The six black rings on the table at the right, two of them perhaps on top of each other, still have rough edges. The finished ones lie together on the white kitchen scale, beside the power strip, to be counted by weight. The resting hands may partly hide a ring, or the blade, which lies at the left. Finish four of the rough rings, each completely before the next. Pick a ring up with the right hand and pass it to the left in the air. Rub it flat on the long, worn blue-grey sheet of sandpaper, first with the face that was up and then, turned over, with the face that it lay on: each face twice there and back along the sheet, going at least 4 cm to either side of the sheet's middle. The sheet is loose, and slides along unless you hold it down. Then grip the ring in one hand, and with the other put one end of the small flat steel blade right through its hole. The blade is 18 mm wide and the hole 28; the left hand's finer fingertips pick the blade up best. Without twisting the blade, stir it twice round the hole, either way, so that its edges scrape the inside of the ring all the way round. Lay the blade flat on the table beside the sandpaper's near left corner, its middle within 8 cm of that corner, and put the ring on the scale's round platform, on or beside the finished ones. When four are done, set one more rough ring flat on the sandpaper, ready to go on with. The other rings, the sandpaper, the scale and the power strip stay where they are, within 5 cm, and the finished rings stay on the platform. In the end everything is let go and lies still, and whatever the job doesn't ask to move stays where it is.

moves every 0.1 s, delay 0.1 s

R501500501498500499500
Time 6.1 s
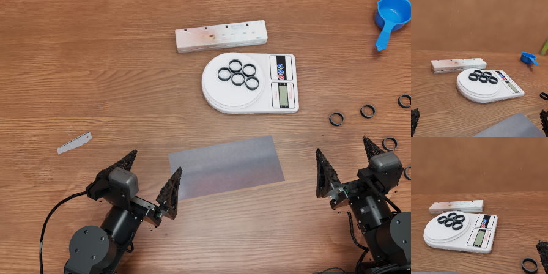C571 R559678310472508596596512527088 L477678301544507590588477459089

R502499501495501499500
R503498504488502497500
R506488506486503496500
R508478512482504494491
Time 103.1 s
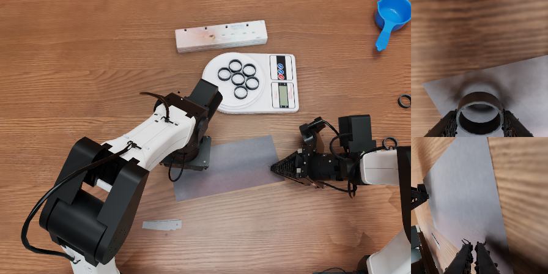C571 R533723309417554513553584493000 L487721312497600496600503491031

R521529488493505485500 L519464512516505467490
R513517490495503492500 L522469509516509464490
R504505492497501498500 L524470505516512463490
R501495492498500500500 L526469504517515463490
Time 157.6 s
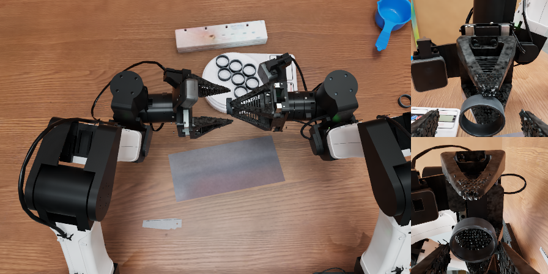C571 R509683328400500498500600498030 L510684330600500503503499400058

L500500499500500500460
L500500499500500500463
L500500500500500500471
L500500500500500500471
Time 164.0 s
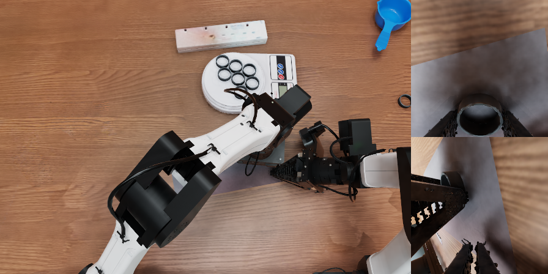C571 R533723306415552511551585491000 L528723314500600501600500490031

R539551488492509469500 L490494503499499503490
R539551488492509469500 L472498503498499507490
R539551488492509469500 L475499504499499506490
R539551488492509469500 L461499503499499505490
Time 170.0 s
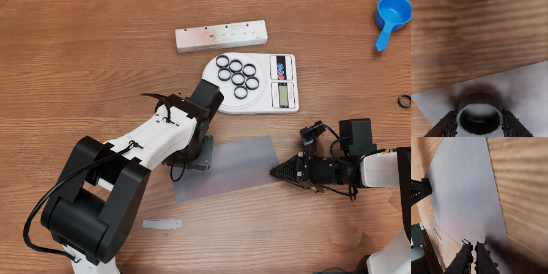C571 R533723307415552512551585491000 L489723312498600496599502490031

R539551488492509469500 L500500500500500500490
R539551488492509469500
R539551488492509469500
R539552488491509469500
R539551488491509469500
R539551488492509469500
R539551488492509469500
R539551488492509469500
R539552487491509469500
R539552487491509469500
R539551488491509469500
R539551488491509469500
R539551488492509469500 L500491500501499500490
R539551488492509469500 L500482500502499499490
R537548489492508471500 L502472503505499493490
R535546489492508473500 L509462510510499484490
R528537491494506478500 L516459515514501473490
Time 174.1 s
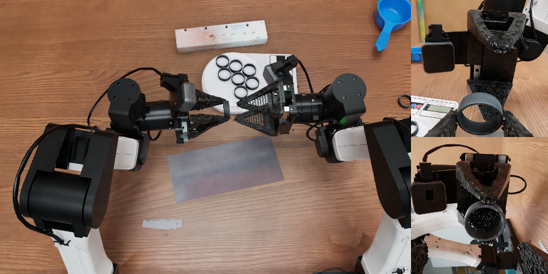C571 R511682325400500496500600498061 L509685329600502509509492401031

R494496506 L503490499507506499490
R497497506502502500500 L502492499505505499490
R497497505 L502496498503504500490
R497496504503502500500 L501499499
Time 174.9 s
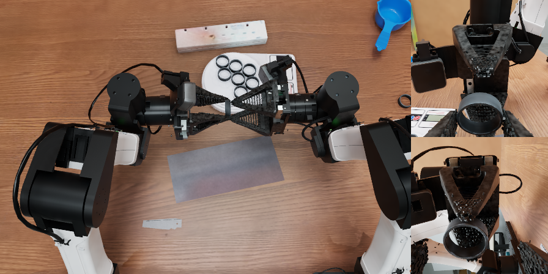C571 R509682327400500498500600499061 L509683328600501502502499400031

R500498500
R500498499
R500498499
R500498499
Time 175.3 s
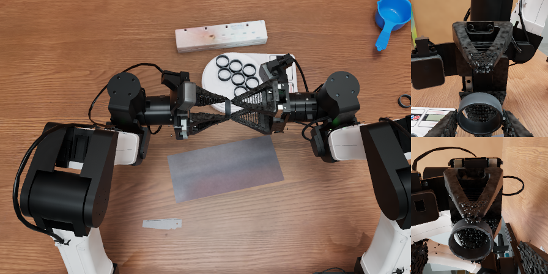C571 R509682327400500498500600498061 L509683328600501502502499400031

R500498499
R500498499
hold
hold
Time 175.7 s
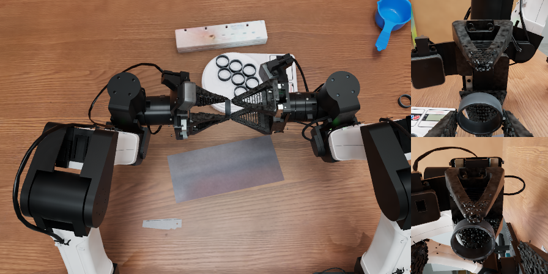C571 R509682327400500498500600498061 L509683328600501502502499400031

hold
hold
R500500500500500500460
R500500500500500500460
R500500500500500500460
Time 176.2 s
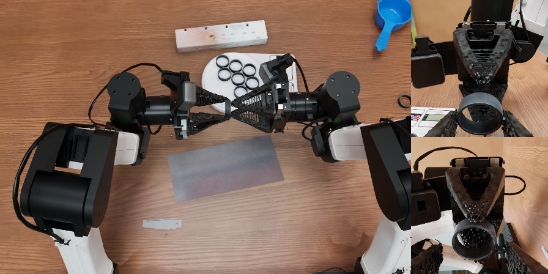C571 R509682327400500498500600498036 L509683328600501502502499400031

R500500500500500500470
R500500500500500500470
R500500500500500500470
L500499499500500500521
L500500499500500500521
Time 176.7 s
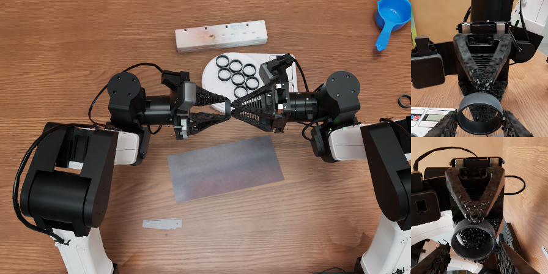C571 R509682327400500498500600498030 L509683328600501502502499400033

L500500499500500500517
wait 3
R506501500 L493500499499499500500
R512501500 L485501498498499500500
R516508498499506497490 L482506493490496500496
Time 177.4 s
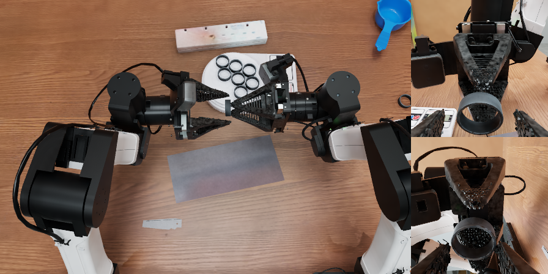C571 R509681327400500499500600499030 L509683329600501503503499400050

R518517495497512495490 L480512487482493500500
R515524492502517489490 L484516479473490501492
R512529495506520483490 L485515479468487501494
R511528498512518475490 L485515480467485502491
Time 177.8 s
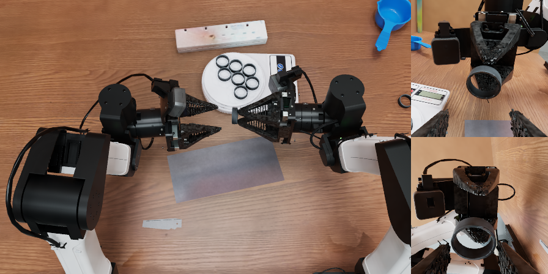C571 R513686324401509508508599484030 L504688324599504509510478403043

R510527500516515471490 L485517482466483502493
R508526501518508467490 L485519482466482502491
R508528502517504466490 L485520483466482502494
R508524507517499465490 L484521483465481502491
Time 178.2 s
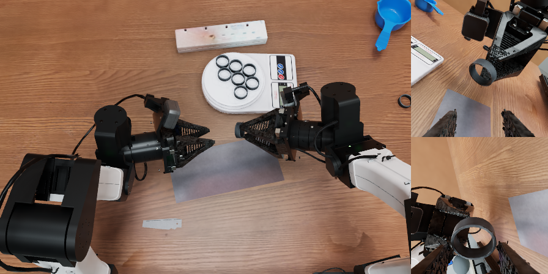C571 R516697319412543521539590481030 L500696316596515523527441424030

R508518510517495466490 L484521482466481503494
R508516510515492466490 L484521482466480503491
R508517509514490467490 L484522482467480504494
R508517508512487468490 L484523482467479504491
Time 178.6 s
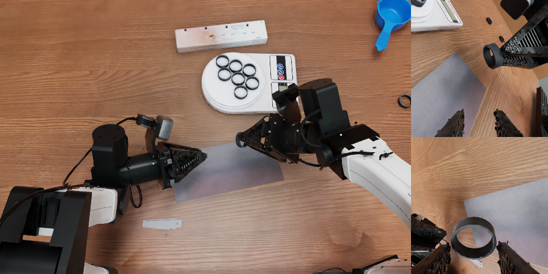C571 R517702318430569519569572492030 L496703309590531531542420458018

R509520507509485468490 L484524481467479505493
R510525506506484468490 L484525480468478505493
R510527505504482468490 L485525480468478506500
R509526504503481469490 L486525481471480506500
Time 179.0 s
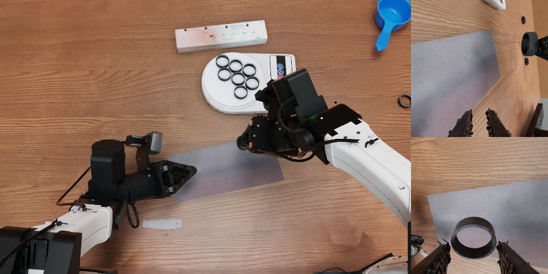C571 R518705317450586513587550505030 L491710303581547535552415493008

R509524504502479470490 L489524483475482506500
R509524504501478472490 L491525487482486504494
R509525504500477472490 L494527489486490503494
R509527503500479475490 L496528491491493501500
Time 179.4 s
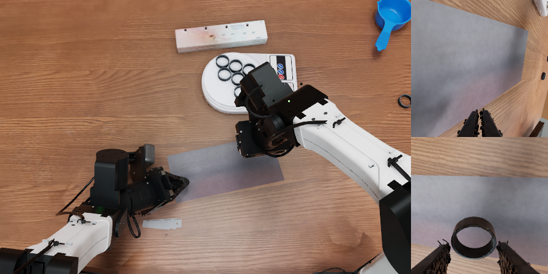C571 R520710315475597504594523524030 L488716300572559536556420520000

R508527503499481478490 L498530490493496500500
R509527502499486483490 L494530484491496503500
R508527503499489487490 L489529479488495507500
R507528501498493491490 L482529478488493511500
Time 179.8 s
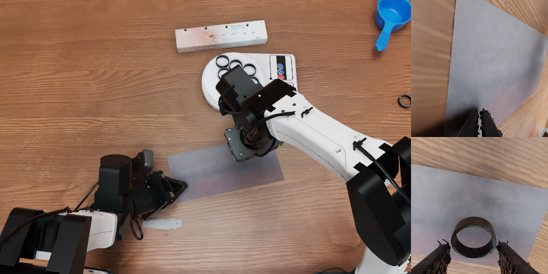C571 R521715316494600501592505540030 L487724299569562536556422527000

R505528501498496494490 L475535474486490515500
R503527500498497496490 L473538473486489516500
R505528497497498496490 L470542471484488518500
R507526493496498495490 L471541471485489518500
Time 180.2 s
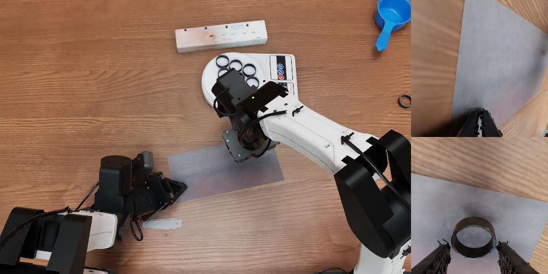C571 R521719318497600503590502543030 L486724299569563536557422528000

R509524491495499495490 L471540473485489518500
R509521491495499495490 L471539473485489518500
R508520491495499496490 L471539473486489518500
R508520491495499496490 L471540472485489518500
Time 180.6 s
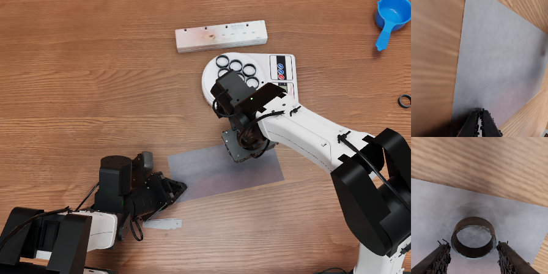C571 R521720318497600504590501543030 L486724299569563536557422528000

R508520491495499496490 L471540473485489518500
R507516492495499496490 L471540473485489518500
R504509496498499498490 L471540473485489518500
R502505498 L471540473485489518500
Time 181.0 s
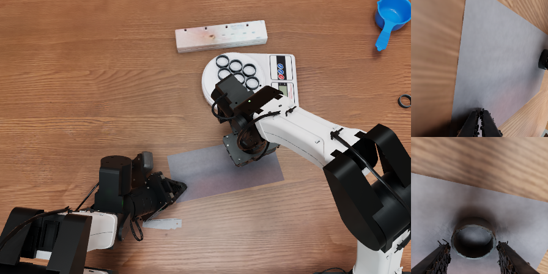C571 R522724316500600500590500544030 L486724299569563536556422528000

R503505498 L471539472485489518500
R503505498 L471539472486490518500
R488504494498500502490 L471540472485490518500
R473502490497500505490 L471540473485490518500
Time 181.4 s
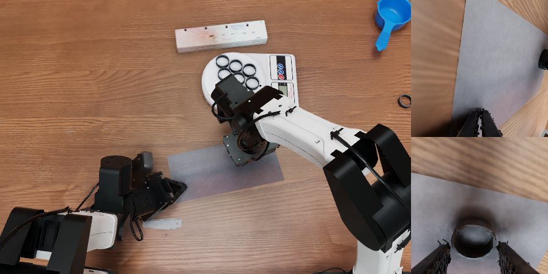C571 R522724316500600501590500544030 L486724299569563536556422528000

R474501490497500505490 L471540472485490518500
R465500488496500506490 L471540471485490518500
R455500486495500508490 L471540471485490518500
R446499483495500510490 L471541471485490518500
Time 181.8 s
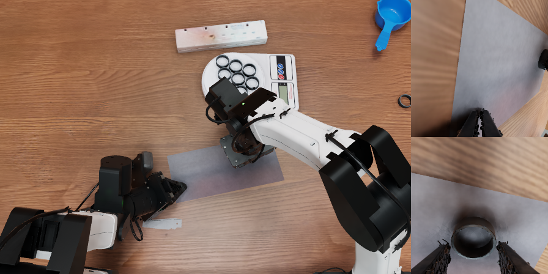C571 R520724316505600503589494545030 L486724299569563536556422528000

R443498482495501510490 L471541471485490518500
R444497481494502510490 L471540472485490518500
R447497482494502509490 L471539473486490518500
R450497483494503509490 L471539472486490518500
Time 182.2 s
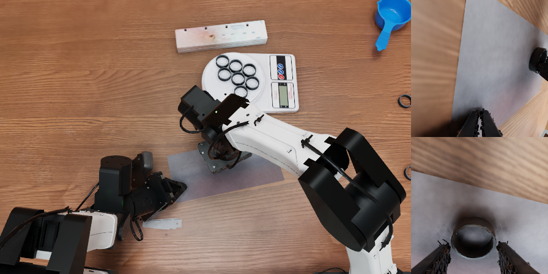C571 R507724313502600503588496547030 L486724299569563536556422528000

R452498484495503508490 L471540471485490518500
R453498484495503507490 L471540472485490518500
R453498484495503507490 L471540472485490518500
R456498484495503507490 L471540471485490518500
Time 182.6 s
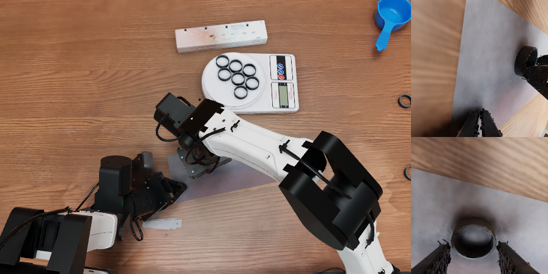C571 R498724311501600503589498546030 L486724299569563536556422528000

R460498485496502506490 L471540471485490518500
R483500491496502502490 L471540471485490518500
R506502497497502497490 L471540471485490518500
R523503502498502493490 L471540471485490518500
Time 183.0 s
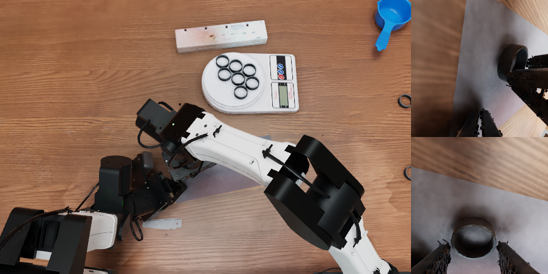C571 R492724309501600503589498546030 L486724299569563536556422528000

R523504503499502494490 L471540472485490518500
R535504504498502494490 L471540472485490518500
R550504508498502494490 L471540471485490518500
R553503508498502493490 L471541471485490518500
R557502512499501493490 L471541471485490518500
